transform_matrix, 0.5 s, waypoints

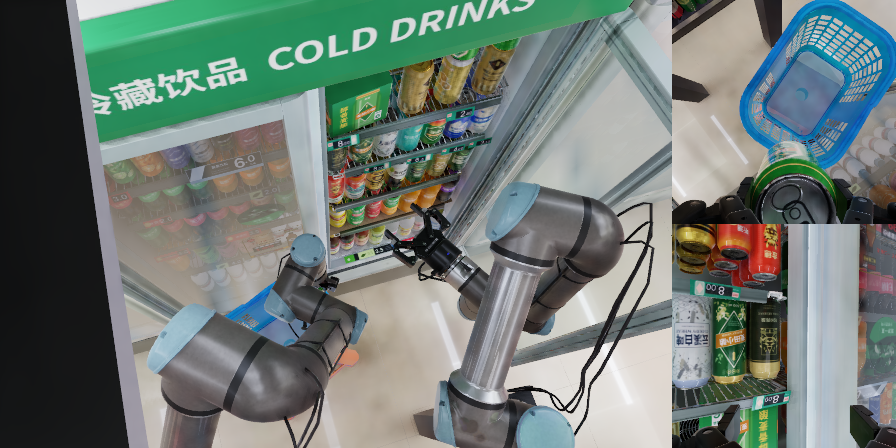R 535 -202 128, 87 49 0, -49 87 -1, 88. L 495 28 -106, 0 0 -100, 61 79 0, 67. Camera 160 63 1302, 32 -10 -94, -28 -96 0
right matrix: 0.005 -0.495 0.869 0.535 -0.006 0.869 0.495 -0.202 -1.000 -0.008 0.001 0.128; gripper: 0.088
left matrix: -0.794 0.608 -0.003 0.495 0.608 0.794 0.001 0.028 0.003 -0.001 -1.000 -0.106; gripper: 0.067

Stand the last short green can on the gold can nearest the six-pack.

right matrix: 0.001 -0.665 0.747 0.483 0.001 0.747 0.665 -0.093 -1.000 0.000 0.002 0.023; gripper: 0.087
left matrix: -0.671 0.741 -0.004 0.530 0.741 0.671 -0.003 -0.035 0.000 -0.004 -1.000 0.047; gripper: 0.045
